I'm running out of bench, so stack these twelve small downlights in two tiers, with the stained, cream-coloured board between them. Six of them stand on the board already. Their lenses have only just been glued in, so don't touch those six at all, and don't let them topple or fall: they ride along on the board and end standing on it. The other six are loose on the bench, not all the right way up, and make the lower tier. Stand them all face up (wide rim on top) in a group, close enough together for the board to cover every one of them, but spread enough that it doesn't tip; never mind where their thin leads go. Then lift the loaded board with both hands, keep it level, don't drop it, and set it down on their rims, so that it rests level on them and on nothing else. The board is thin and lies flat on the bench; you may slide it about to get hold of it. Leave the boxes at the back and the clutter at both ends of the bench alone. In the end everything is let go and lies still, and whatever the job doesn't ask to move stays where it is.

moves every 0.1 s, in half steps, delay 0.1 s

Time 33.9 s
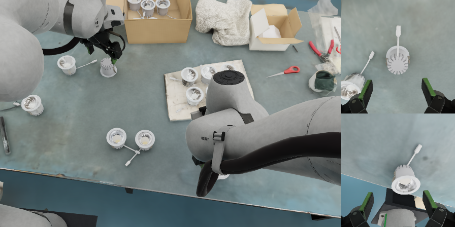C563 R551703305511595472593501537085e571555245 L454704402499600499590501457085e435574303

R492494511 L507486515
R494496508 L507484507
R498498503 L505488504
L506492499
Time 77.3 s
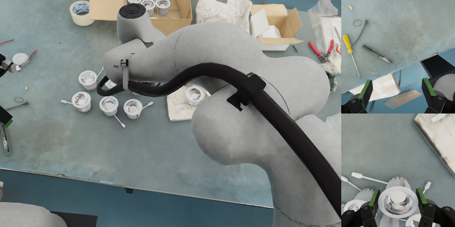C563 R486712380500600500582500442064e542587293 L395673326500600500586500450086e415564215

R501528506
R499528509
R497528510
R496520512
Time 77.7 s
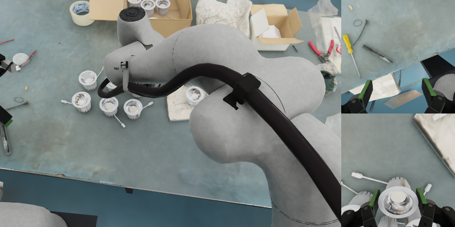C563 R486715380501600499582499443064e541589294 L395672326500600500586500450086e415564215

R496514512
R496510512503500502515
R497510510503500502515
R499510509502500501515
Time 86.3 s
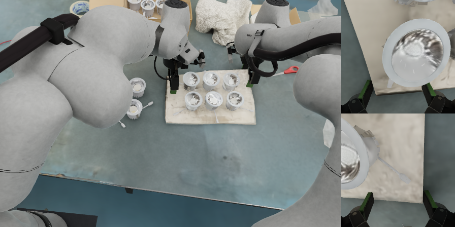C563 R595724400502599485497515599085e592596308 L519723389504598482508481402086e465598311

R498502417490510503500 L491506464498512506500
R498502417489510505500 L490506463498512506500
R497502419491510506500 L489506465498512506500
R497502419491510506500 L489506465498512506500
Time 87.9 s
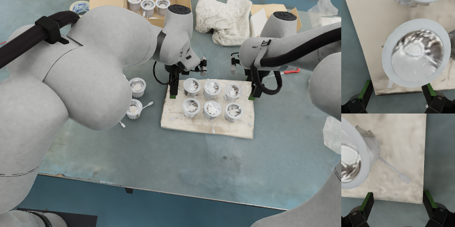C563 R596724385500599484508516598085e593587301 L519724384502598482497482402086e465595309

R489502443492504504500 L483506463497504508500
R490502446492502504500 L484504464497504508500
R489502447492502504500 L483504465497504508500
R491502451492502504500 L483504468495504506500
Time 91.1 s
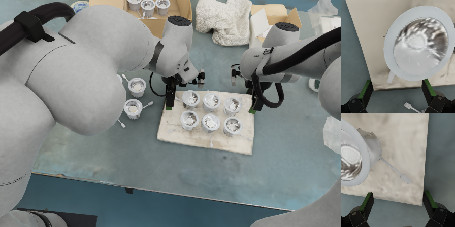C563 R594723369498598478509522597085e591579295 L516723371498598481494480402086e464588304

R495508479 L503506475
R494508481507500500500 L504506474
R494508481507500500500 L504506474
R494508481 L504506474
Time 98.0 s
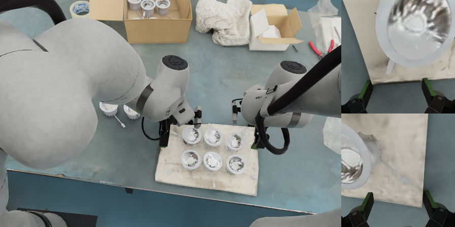C563 R591724335499598480508520598085e588566278 L510723335496598481495480402086e459573289

R499500504 L506500512
R499500504 L506500512
R502496511 L511496515
R504492518502500501500 L516492519501496498500
R504492518 L525492520501496496500
R504492518 L533492519501494496500
R504492518 L542492520502494494500
R504492518 L551490522502492494500
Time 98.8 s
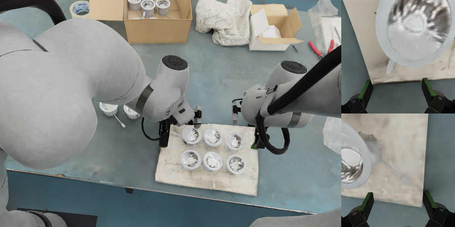C563 R591724335499598480507520598085e588566278 L510723335496598481495480402086e459573289

R503492520 L549492521502494494500
R503492520 L547492524502494494500
R500492520 L546492526502496494500
R498494516 L543492526502496494500
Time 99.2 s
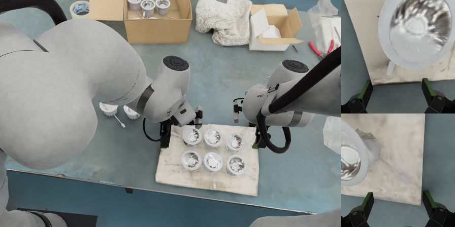C563 R592723336498598480508520598085e588566278 L511723334496598480497480402086e459573289

R496498509 L543492526502496494500
R496500505 L543492526502496494500
L540492526502498494500
L532494528502496494500
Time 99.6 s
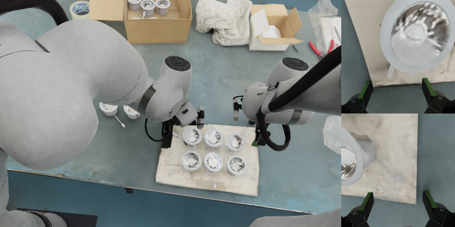C563 R592722337498598480507520598085e588566278 L514723334497598481496481402086e460573289

L517494525
L503496520
L493498513
L490498507
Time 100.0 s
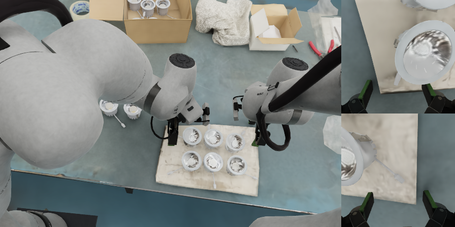C563 R592722337498598480507520598085e588566278 L518723337499598481498481402086e461574290

L490498503
L494498501
L496498499
L497498498
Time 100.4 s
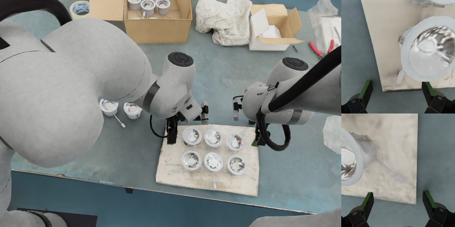C563 R592722337498598480507520598085e588566278 L517723338499598481498481402086e461574290

L497498498
L497498498
L497498498
L498498496
L498498496
L498498496
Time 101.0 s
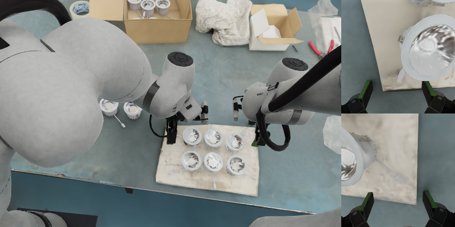C563 R592722337498598480507520598085e588566278 L516723337499598481498481402086e461574290

L498498496
L500498497
L500496497
L501496498
L501496498
R503504500503498500500 L498498496
R504506498 L494500491498500499500
R504506495 L495502486
R504506495 L497502488
R504506491 L499502487
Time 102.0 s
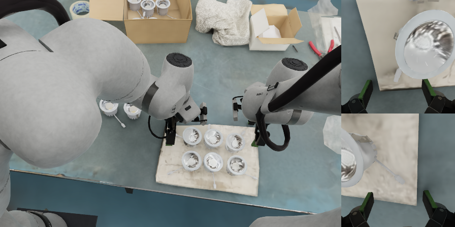C563 R592723337498598480507520598085e588566278 L516723336499598480498480402086e460574290

R504504488 L501500488
R504504481 L501500486
R503502475 L500500483
R502502470 L500500480
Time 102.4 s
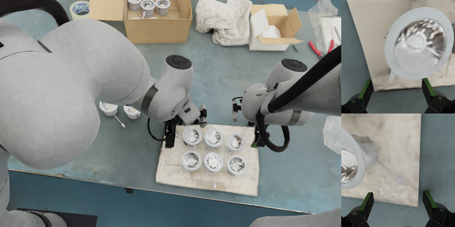C563 R591724336498598480507520598085e588566278 L515723334499598480497480402086e460573289

R503498468 L499502474
R502498460 L499502470
R503498455 L500504466
R502498452 L501506464
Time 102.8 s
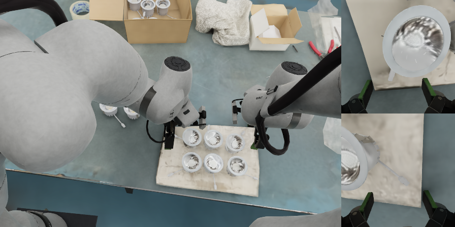C563 R591724334498598481507519598085e588566278 L515722332500598480497480402086e459572288

R502498452 L501506461500500500500
R503498448 L501508461
R501498444 L502510460
R502498440 L501512461
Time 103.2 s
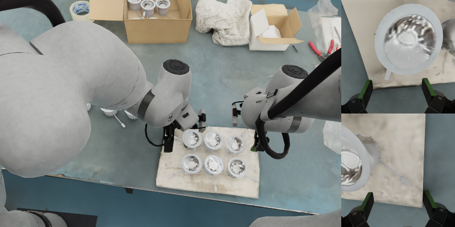C563 R591724333498598482507518598085e587565277 L514721329500598480496480402086e458571287

R500498436 L501512461
R501500434 L501514461
R500500436 L503514462
R500500436 L503514462502500501500
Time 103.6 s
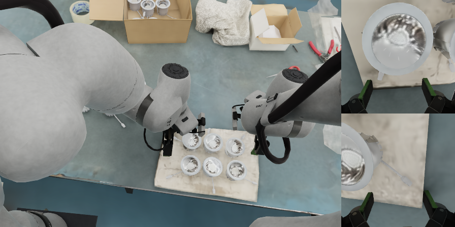C563 R591724329499598482507518598085e587564275 L514721326500598480496480402086e458570285

R498500434 L504514461
R499500433 L504514461
R499498433 L504514461
R499498433497500500500 L504514461
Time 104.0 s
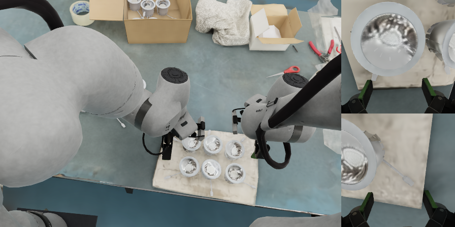C563 R590724326499598482508518598085e586563274 L513721323500598480495480402086e457569284

R498500432 L504514461
R498500432 L504514461
R498500432 L504514461
R498498432 L504514461
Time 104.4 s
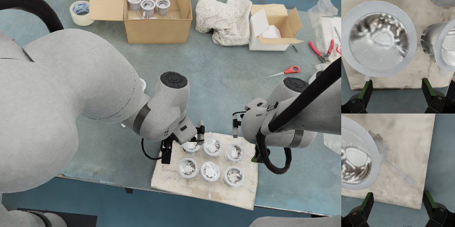C563 R590724323499598483509518598085e586562272 L513721320500598480494480402086e457568283

R498500432 L505514459
R499500430 L505514459
R496500430 L505514459
R496500430 L504514461
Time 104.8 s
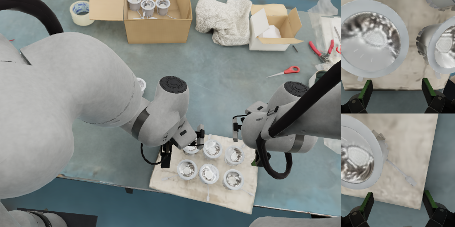C563 R590724320499598483509517598085e585562270 L513721316500598480494480402086e456567281

R496500428 L505514459
R497500429 L505514459
R496502428 L505514459
R500500500500500500500 L500500500500500500500
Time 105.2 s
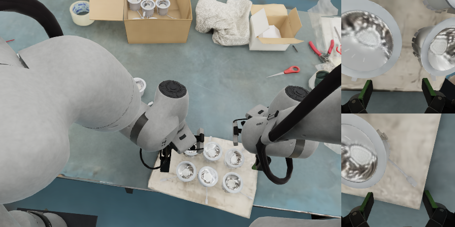C563 R590723316499599483509517598085e584561268 L512721313500598480494480402086e456567280

R500500500 L500500500
L502500504
L502500504
L502500504
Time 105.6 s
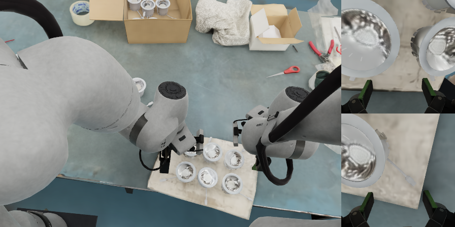C563 R590723316499599483509517598085e584561268 L512721313500598480494480402086e456566280

L502500504
R500498500497506500500 L492494504
R501496506497512500500 L484488505
R504492508496518502500 L469482515500502500500
R506492509494522501500 L459476522500506500500
R505494506496518499500 L466476544502510501500
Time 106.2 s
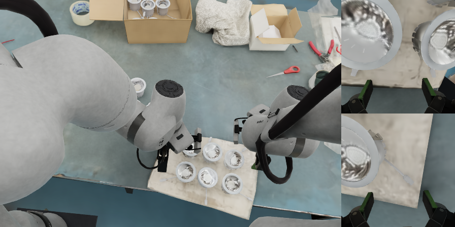C563 R590723317497598482516518597085e584561268 L509720314500598480493480402086e454566280

R503496502497510500500 L477480562502512501500
R501498498497506500500 L494488577502514504500
L511496587502516504500
L531512577502514504500
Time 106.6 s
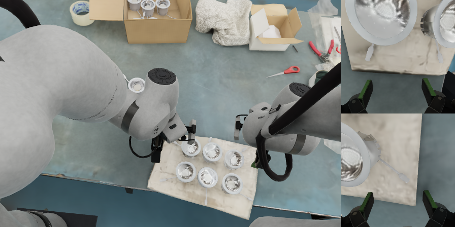C563 R590722318496598482519518596085e584561268 L506717321500598481489481402086e452565280

L546530563501512506500
L547542541501510506500
L543546526500508507500
L533538516501506506500
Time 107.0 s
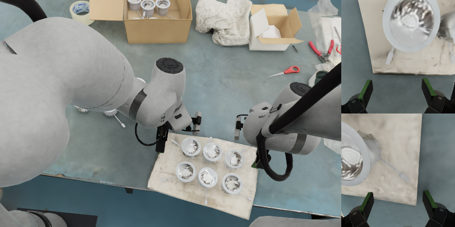C563 R590722318496598481520519596085e585561268 L510718328499598481485481403086e454567284

L523528512501504506500
L516518512
L511514513
L509512511
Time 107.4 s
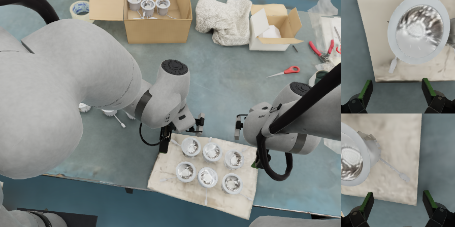C563 R590722318496598481521520596085e585561268 L513720329499598480484480403086e457570286

L509512511
L509512509
L506510505
L502506504
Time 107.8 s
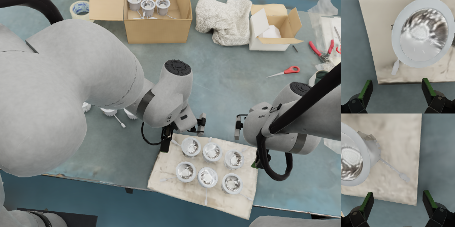C563 R590722318496598481521520596085e585561268 L514721330497598481483481403086e458571287

L499502504
L498500503
L497498500
L498496499
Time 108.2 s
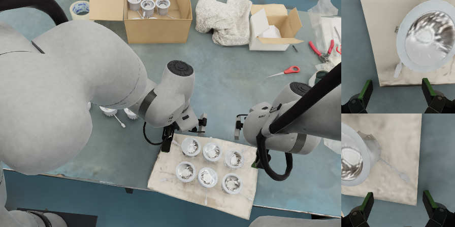C563 R590722318496598481521520596085e585561268 L514722330496598481484481403086e459571288

L498498499
L498498499
L498496499
L498498499
L498496499
L498496499
R500504500 L498504499
R498510499 L498510499498502499500
R500510497 L500510497
R500508497 L498510496
R500506497 L497510490
R500506497 L495510484
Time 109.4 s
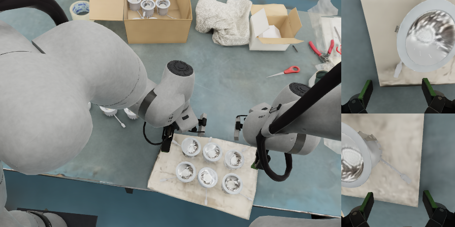C563 R590723317495598480521520596085e585561269 L514722330496598481484481403086e459572288

R499504494 L495510476
R500504490 L495508469500500500500
R501504488504496498500 L497506466501498498500
R499506487504496498500 L499504467501496498500
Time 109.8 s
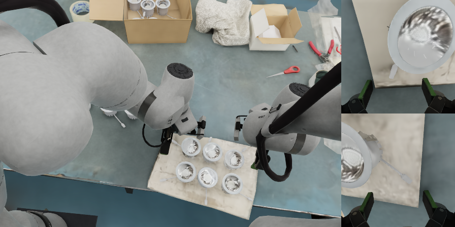C563 R590723316495598480521521596085e585561269 L513723327495598480484480403086e459571287

R501504486504494498500 L499502467502494497500
R502504487504492498500 L498502462501494496500
R503504490504490498500 L498504454500494497500
R504504488504490498500 L497504449500494497500
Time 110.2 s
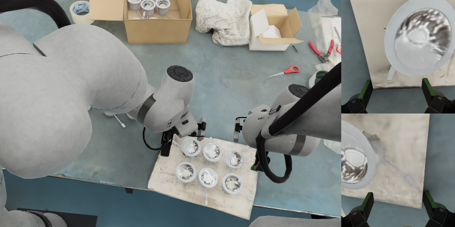C563 R590723315495598479520521596085e585561269 L513723327496598481486481403086e459571287

R503504485506488499500 L499504447500492497500
R503504482506488499500 L498504444498492496500
R502504480506488499500 L499504443498492496500
R502504477504486498500 L498506442498492496500
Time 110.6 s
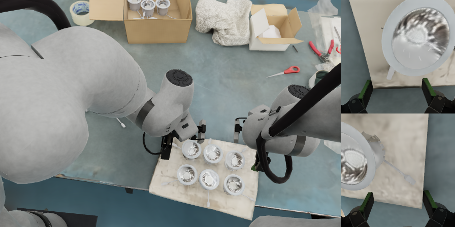C563 R590724315496598480518521596085e585561269 L513723324496598482489482402086e458570285

R503504475504486498500 L499506440497492498500
R503504472503486500500 L499506440495492496500
R503504472503488500500 L499506440495492496500
R502504470503488500500 L500506438495492496500
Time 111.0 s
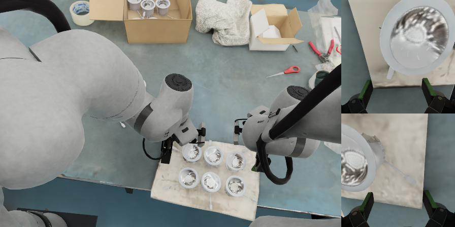C563 R590724315497598480515520597085e585561268 L513723320497598482491482402086e458569284

R502504470503486500500 L500506438497492498500
R503504468503486500500 L500506438497492498500
R503504468503486500500 L500506438497492498500
R503504468503488500500 L500506438495492496500
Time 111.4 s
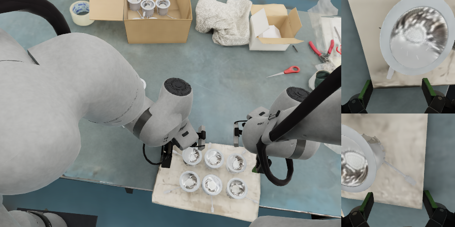C563 R590724314498598480512520597085e585561268 L513723317497598482494482402086e458568282

R503504468503488500500 L500506438496492495500
R502504467503488500500 L498508437495492496500
R502504470503488500500 L498508444497494498500
R504502471503490500500 L499508450497496498500
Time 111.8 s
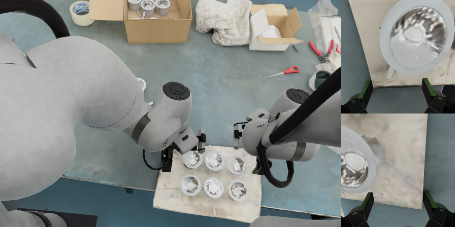C563 R590724313498598480509520598085e584560267 L513723313498598482497482402086e457568281

R504502474503492500500 L499508457
R503502475503492500500 L498508462
R505502476501492498500 L499506464
R505502476501492498500 L499506464
